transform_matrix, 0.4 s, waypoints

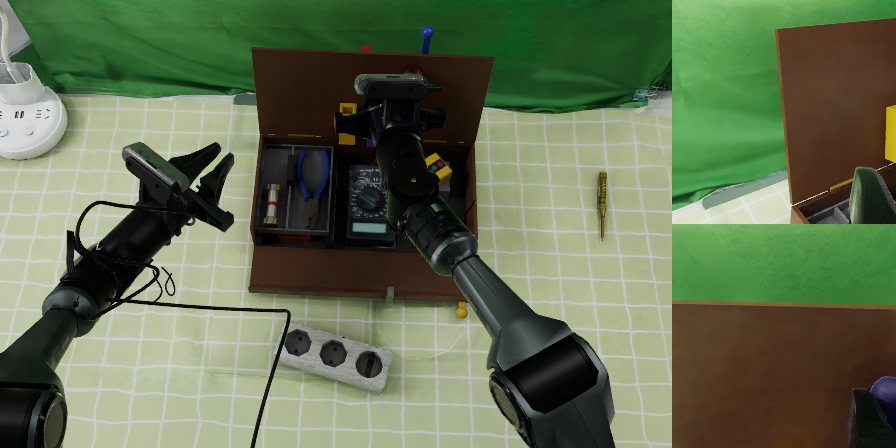R 599 -10 202, 92 20 -34, 18 -98 -7, 14. L 473 193 205, 84 -52 -14, -52 -85 0, 23. Camera 11 9 1027, 42 3 -91, 7 -100 0
right matrix: 0.348 0.182 0.920 0.599 -0.006 -0.980 0.197 -0.010 0.937 -0.074 -0.340 0.202; gripper: 0.014
left matrix: 0.122 -0.522 0.844 0.473 -0.078 -0.853 -0.516 0.193 0.989 -0.003 -0.145 0.205; gripper: 0.023

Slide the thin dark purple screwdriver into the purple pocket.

right matrix: 0.356 0.191 0.915 0.598 0.006 -0.979 0.202 -0.009 0.935 -0.066 -0.349 0.199; gripper: 0.029
